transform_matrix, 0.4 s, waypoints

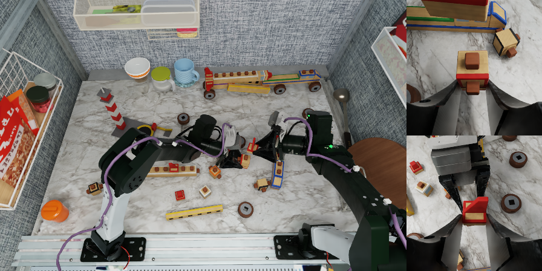R 277 -159 160, 34 88 -33, 93 -37 -4, 32. L 280 -117 51, -20 -93 -29, -98 20 3, 32. Camera -117 3 859, 54 1 -84, -1 -100 -2
right matrix: 0.162 0.927 0.340 0.277 0.291 -0.374 0.881 -0.159 0.943 -0.044 -0.330 0.160; gripper: 0.032
left matrix: -0.035 -0.979 -0.203 0.280 -0.292 0.204 -0.934 -0.117 0.956 0.027 -0.293 0.051; gripper: 0.032

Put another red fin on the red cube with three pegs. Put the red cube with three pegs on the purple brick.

right matrix: 0.067 0.967 0.245 0.265 0.243 -0.254 0.936 -0.147 0.968 -0.003 -0.252 0.154; gripper: 0.000
left matrix: -0.063 -0.969 -0.239 0.273 -0.249 0.247 -0.936 -0.128 0.966 0.000 -0.257 0.063; gripper: 0.000
